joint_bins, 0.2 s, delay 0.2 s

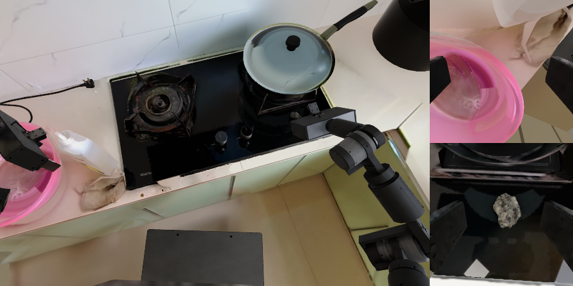R joints 138 -66 46 86 37 -71 -161, 566 -343 72, 58 22 -79, 35 -94 -1, 65. L joints -137 -65 119 -114 -61 135 -14, 370 413 185, -2 -1 -100, -67 -74 3, 86. Camera 159 -76 832, 37 3 -93, 3 -100 -2

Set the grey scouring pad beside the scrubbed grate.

128 127 127 124 127 131 127 190 128 128 128 128 128 128 128 255
